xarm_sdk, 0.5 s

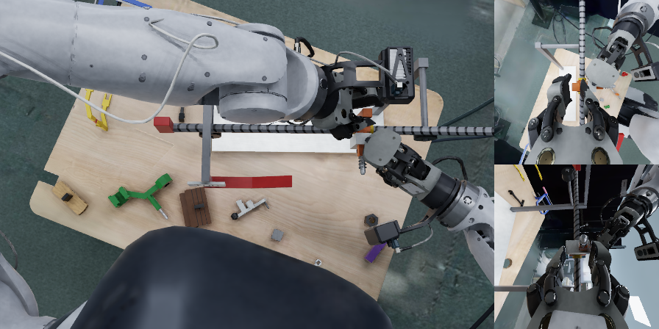R 399 -110 347, 20 98 -1, 3 0 100, 44. L 434 -87 387, 27 -65 -71, -93 -38 -1, 14. Camera 193 9 1092, 15 6 -99, 37 -93 0
right.set_servo_cartesian([398.9, -110.1, 347.4, 90.3, -1.9, 168.4])
right.set_gripper_position(312)
left.set_servo_cartesian([434.0, -86.9, 387.0, -179.1, -44.5, -68.6])
left.set_gripper_position(102)

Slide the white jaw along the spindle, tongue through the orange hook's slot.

right.set_servo_cartesian([402.2, -108.9, 347.4, 90.4, -1.8, 168.6])
right.set_gripper_position(0)
left.set_gripper_position(0)
